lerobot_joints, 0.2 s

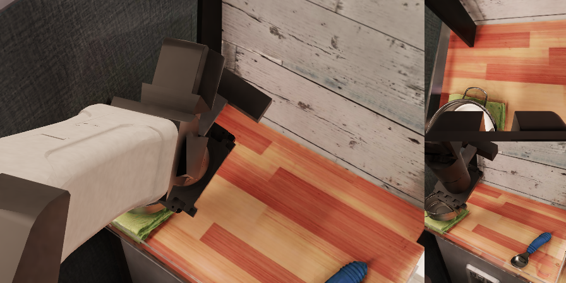R joints 20 75 34 -17 -4 20, 247 118 36, 48 25 -84, 8 -97 -24, 5. Camera -5 -131 587, 49 37 -79, 60 -80 0
{"j1.pos": 19.8, "j2.pos": 75.4, "j3.pos": 34.4, "j4.pos": -16.8, "j5.pos": -4.0, "j6.pos": 20.1, "grip.pos": 6}

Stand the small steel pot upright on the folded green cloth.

{"j1.pos": 20.0, "j2.pos": 76.7, "j3.pos": 33.2, "j4.pos": -13.2, "j5.pos": -4.0, "j6.pos": 20.3, "grip.pos": 0}
